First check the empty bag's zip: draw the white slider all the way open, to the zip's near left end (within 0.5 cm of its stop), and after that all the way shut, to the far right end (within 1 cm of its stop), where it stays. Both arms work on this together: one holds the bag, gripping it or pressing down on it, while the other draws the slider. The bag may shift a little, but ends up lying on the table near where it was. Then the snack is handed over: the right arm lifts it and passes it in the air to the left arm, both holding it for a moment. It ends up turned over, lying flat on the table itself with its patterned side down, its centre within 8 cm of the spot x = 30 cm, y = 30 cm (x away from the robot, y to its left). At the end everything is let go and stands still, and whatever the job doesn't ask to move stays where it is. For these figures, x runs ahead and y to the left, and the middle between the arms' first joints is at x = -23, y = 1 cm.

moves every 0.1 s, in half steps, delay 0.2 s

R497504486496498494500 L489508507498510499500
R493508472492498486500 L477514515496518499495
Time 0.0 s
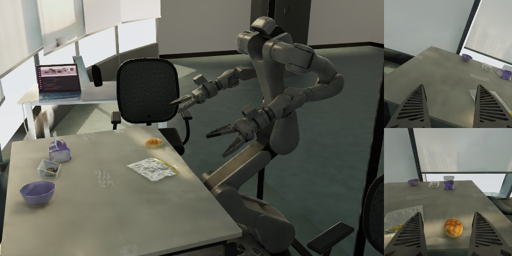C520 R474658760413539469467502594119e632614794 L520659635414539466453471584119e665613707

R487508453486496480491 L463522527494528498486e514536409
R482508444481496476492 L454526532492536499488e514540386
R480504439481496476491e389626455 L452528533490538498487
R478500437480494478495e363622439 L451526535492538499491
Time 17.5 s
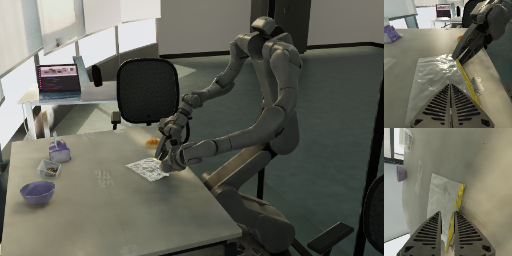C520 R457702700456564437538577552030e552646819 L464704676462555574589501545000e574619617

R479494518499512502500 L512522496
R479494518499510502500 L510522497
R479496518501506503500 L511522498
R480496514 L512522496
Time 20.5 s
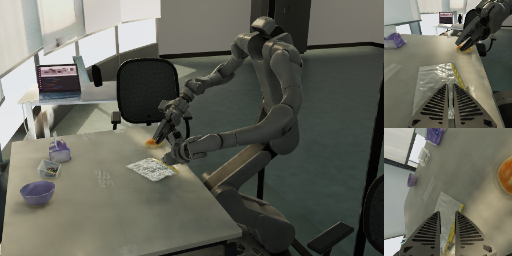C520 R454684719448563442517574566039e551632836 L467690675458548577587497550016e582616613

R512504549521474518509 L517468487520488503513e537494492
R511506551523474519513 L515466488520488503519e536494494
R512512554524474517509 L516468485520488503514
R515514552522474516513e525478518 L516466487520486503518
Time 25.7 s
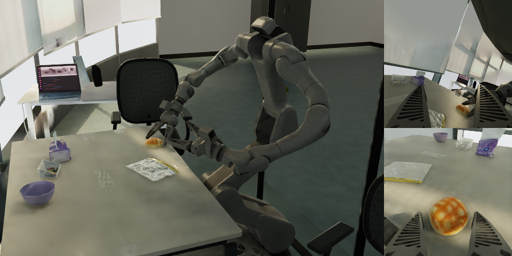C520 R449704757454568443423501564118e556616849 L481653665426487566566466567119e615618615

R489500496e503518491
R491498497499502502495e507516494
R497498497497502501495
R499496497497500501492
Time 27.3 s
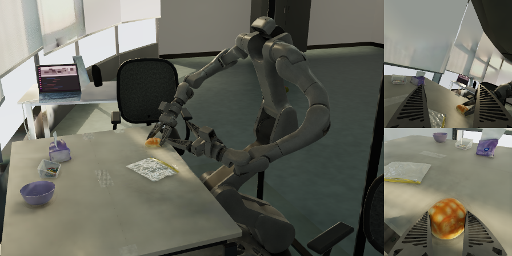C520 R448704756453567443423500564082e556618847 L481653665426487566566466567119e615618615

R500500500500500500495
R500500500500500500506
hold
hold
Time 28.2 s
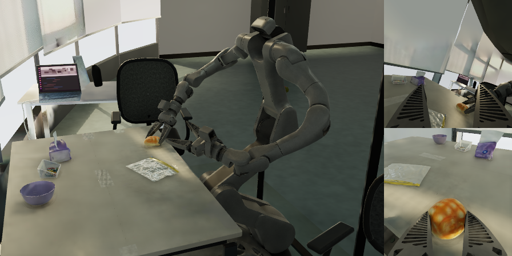C520 R446699756452566443423499564082e556617848 L481653664426487566566466567119e615618615

R520436475487502483500
R523444460480502473500
R513450454475504474500e471516487
R507460451475506474500e468522482
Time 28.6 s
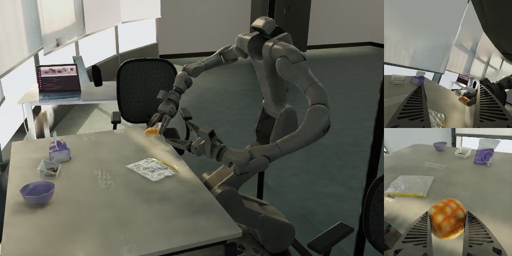C520 R449686752458566438425513565082e554615848 L481653664426487566566466567119e615618615

R503468450474506473500
R499466451474506473500
R500468453474506473500
R500468453475504474500
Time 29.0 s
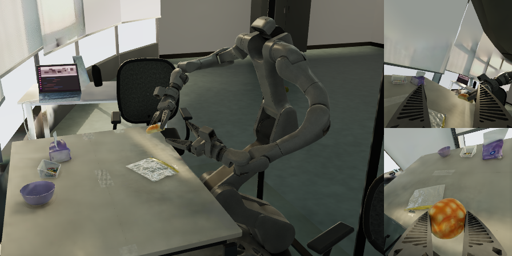C520 R452680741468562428433539563082e548618846 L481653664426487566566466567119e615618615

R501468451475504474500
R498464452473506475500e474528473
R498466452474506473500e479534471
R501466449474506473500
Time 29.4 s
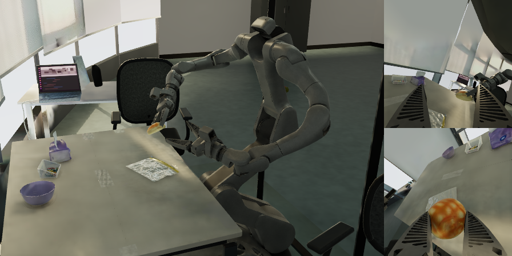C520 R454675732477553419445562556082e542621842 L481653664426487566566466567119e615618615

R497464450473506475500
R501468449474506473500
R501466451474506471500
R501466451474506473500
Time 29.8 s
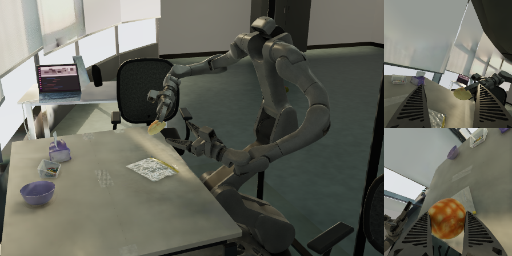C520 R456670721484541410462581544082e539627837 L481653664426487566566466567119e615618615

R501468451474506473500
R506470449472506471500
R505470451472506473500
R505470451474506473500
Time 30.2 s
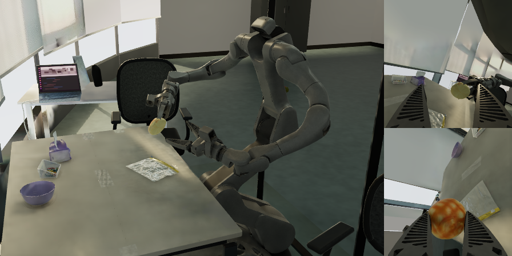C520 R457664711487527405482594529082e537633830 L481653664426487566566466567119e615618615

R505472451474506471500
R503470450474506471500
R501472451474508471500
R503472452472508473500
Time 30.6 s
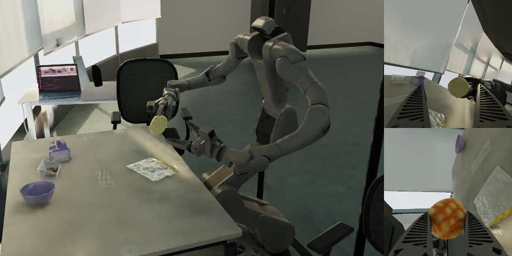C520 R459659701487512401503599512082e538639824 L481653664426487566566466567119e615618615

R505474451472506473500
R503470450472506471500
R501470451474506471500
R502474454475506474500
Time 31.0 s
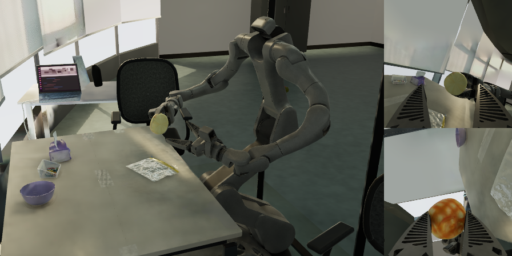C520 R461653691484496401523597492082e542645816 L481653664426487566566466567119e615618615

R500482470483504483500e519520466
R500486477487504484500
R502486477487504484500
R504488476487504484500
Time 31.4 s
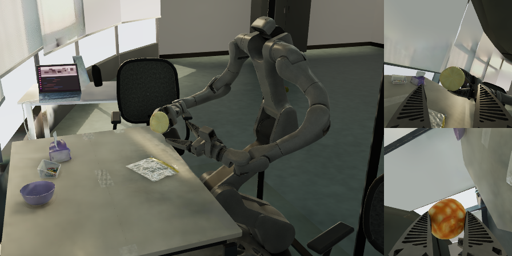C520 R461649684480486403536591479082e545649810 L481653664426487566566466567119e615618615

R503488480488502487500
R503492486492502493500
R500494489494502493500
R500494489494502493500
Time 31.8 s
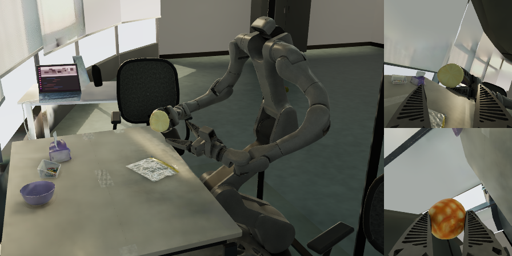C520 R462647680477480405543586472082e548651806 L481653664426487566566466567119e615618615

R502494490494502493500
R501494492495502492500
R502492490493502491500
R502494490494500493500
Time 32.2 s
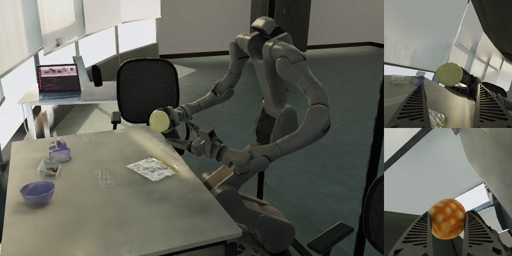C520 R462646678475478406546583469082e549652804 L481653664426487566566466567119e615618615

R499498496
hold
R500496500
R500496500
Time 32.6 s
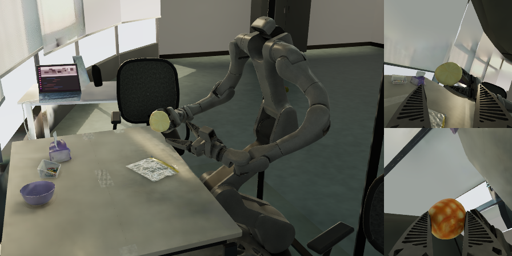C520 R463646677474477406548581467082e550652803 L481653664426487566566466567119e615618615

R500496500
R500496500
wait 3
L488494509
L477490517
L464484529499500502500
L455480537499498504500
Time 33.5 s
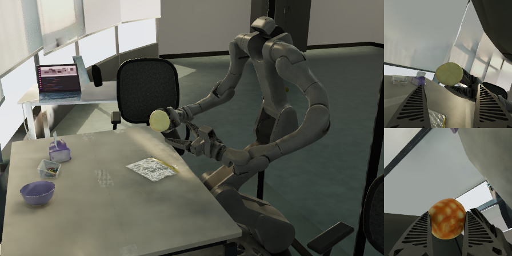C520 R463646677474477406548581467082e550652803 L479652665426487566566466567119e614619615

L455478537
L457480537
L462486535
L468488529
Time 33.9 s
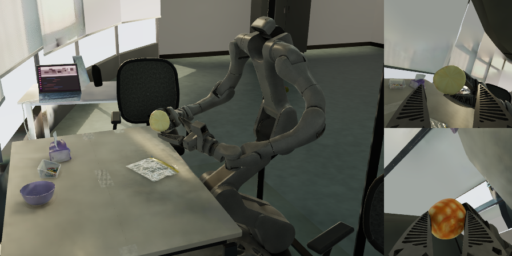C520 R463646677474477406548581467082e550652803 L470649672425486565565467568119e610622616

L480492520
L483494517
L483498517
L483496517
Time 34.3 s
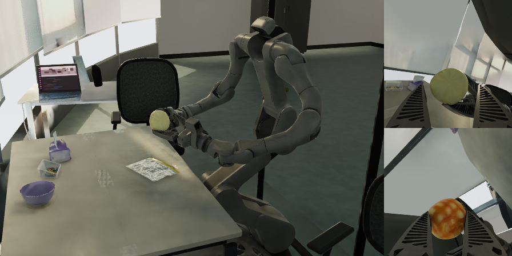C520 R463646677474477406548581467082e550652803 L466647676425486565565467568119e607624617

L486496514e492514510
L491498512e495512509
L492498510
L491502512
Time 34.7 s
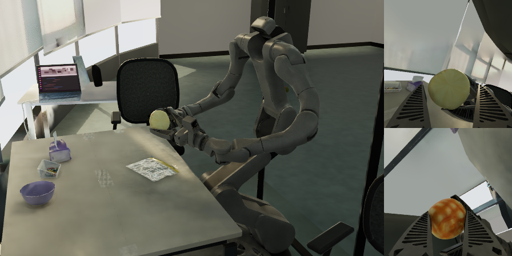C520 R463646677474477406548581467082e550652803 L463646678425485565565467568119e606626618

L490500511
L490500511
L492500510
L495500507500500500495
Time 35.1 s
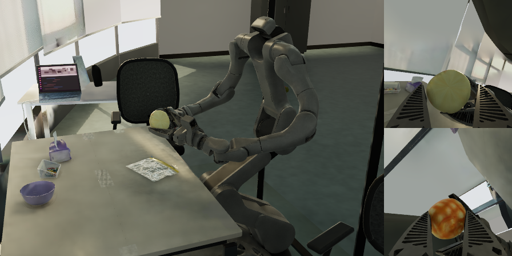C520 R463646677474477406549581467082e550652803 L462646679425485565565467568119e605627619

L499502504500500500495
L499502504500502500492
L499502504498502499492
L501500504497500501492
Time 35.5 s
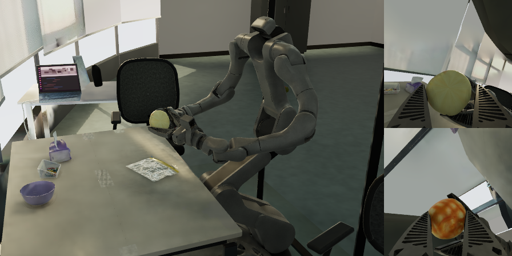C520 R463646677474477406549581467082e550652803 L461646680425485565565467568111e604627619

L501502503500500500492
L502502501500500500492
L501502503500500500492
L501500503500502500492
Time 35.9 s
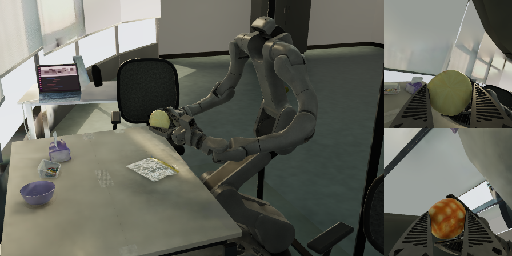C520 R463646677474477406549581466082e550652803 L461646680425486565565468569098e604627619

L503500503500502500492
L504498506500502500492
L504500506500502500495
L502500505500502500495
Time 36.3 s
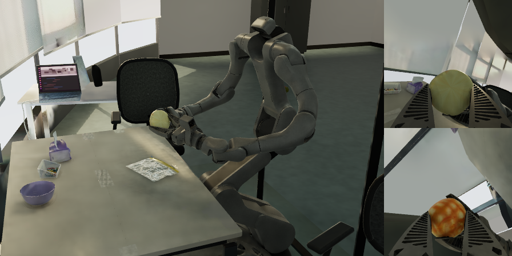C520 R463646677474476406549581466082e550652803 L461646679425486564565468569093e604627619

L502498505500502500506
L504500506
L504500506
L504500506
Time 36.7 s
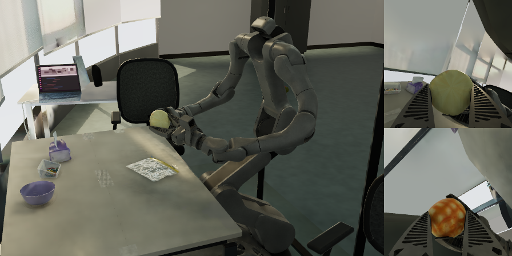C520 R463646677474476406549581466082e550652803 L461646679425486564565468569093e604627619

L504500506
L502500505
L502498505
L504500506
R498502499500500500539 L504500506
R498502499500500500539 L504500506
R498502499500502500522
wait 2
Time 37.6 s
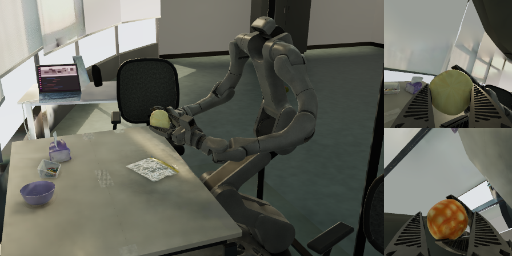C520 R462645677474476407548580466118e550653803 L461646680425486565566468568093e604627619

R502504501
hold
R506506519
R509510539
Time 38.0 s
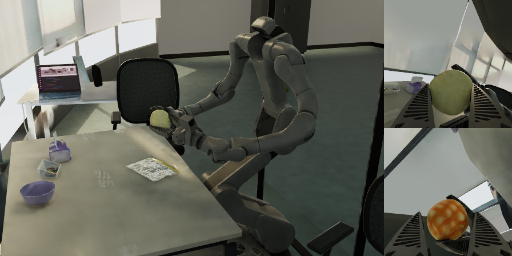C520 R463646677474476407549580466119e550652804 L461646680425486565566468568093e604627619

R518516556 L513502488
R523518566 L525504477
R517514551 L522504476
R516514549 L526512465497496497500
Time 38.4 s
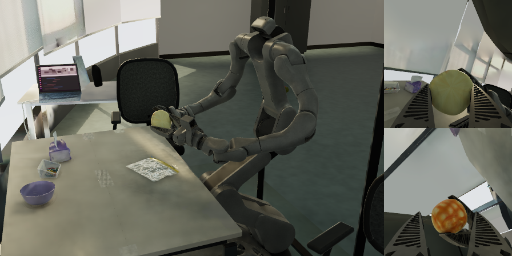C520 R465648687474476407547581466119e553651808 L464647679426486566566467568093e606625618

R515514559 L533520446491496495500
R512516554 L531522452491496495500
R512512543 L520528450487494489500
R511510540 L515536442481494482500
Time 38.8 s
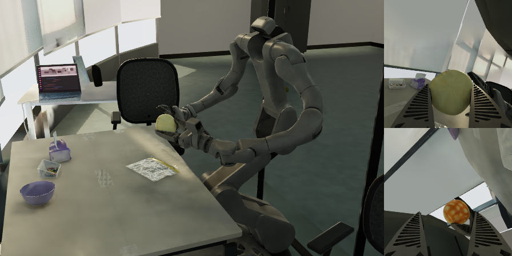C520 R468651697474476406548581466119e555649814 L469650671424491565564468570093e610620615

R509508533 L511536447481494482500
R505506517 L510538448481494482500e520454486
R502502507 L511542442477492481500e520452486
L511540453480494484500
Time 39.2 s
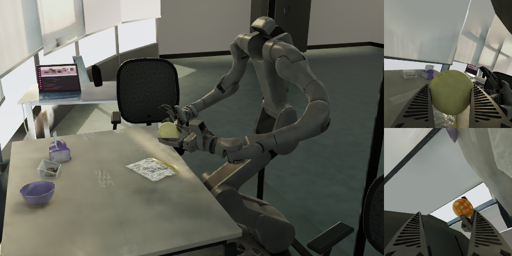C520 R470652702474476407548581466119e557648817 L471656660422507562558471576093e614610611

L513540454481494482500
L511542440477492481500
L512534451482494485500e515476499
L512538451482494485500e518490502
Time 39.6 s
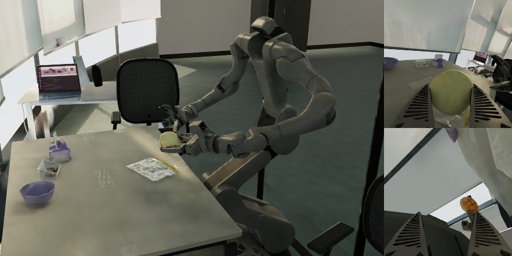C520 R470652703474476406548581466119e557648818 L473663650421526556551477583093e616602609

L514546445480492480500
L511536453483492483500
L511534453480494484500e510496502
L512540443479494482500e511506504
